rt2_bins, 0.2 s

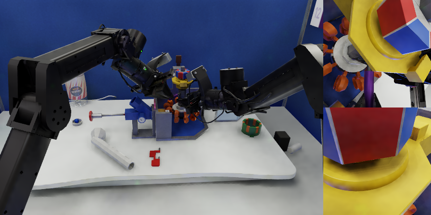R 509 -86 102, 65 71 -27, 74 -67 -1, 24. L 467 -40 132, 18 -70 -69, -58 -64 51, 10. Camera -209 29 465, 88 -6 -48, -7 -100 0

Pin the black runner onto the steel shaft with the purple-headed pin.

0 128 128 128 128 128 128 255 131 125 128 128 128 128 255
